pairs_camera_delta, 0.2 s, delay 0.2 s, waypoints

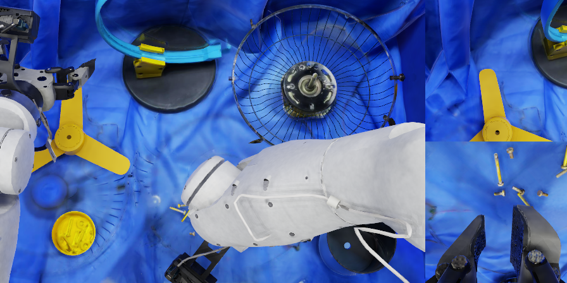R 22 132 934, 0 26 97, -78 -60 16, 20. L -245 -126 882, 9 -60 80, 99 12 -3, 120. Camera 1022, 0 -27 -96

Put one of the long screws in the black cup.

R: position x=+2 y=+7 z=+17 rotation rx=-0.1 ry=+0.1 rz=-0.1 grip=-1
